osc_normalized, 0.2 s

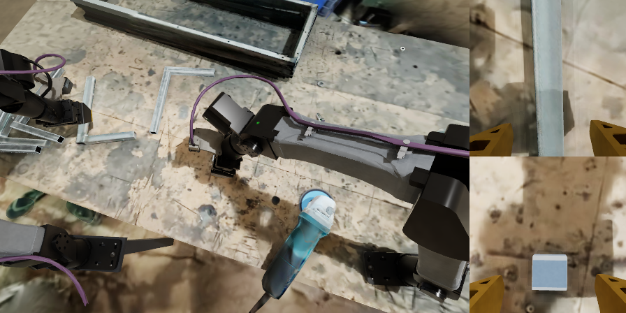R 255 66 42, 4 46 -89, 100 -8 0, 62. L 364 496 41, 32 5 -95, 16 -99 0, 51. Camera 64 2 577, 34 3 -94, 4 -100 -2

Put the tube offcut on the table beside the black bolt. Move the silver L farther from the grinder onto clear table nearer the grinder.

[-0.002, 0.003, -0.031, 0.000, 0.000, 0.000, -0.34, 0.007, 0.002, -0.034, 0.000, 0.000, 0.000, -0.13]
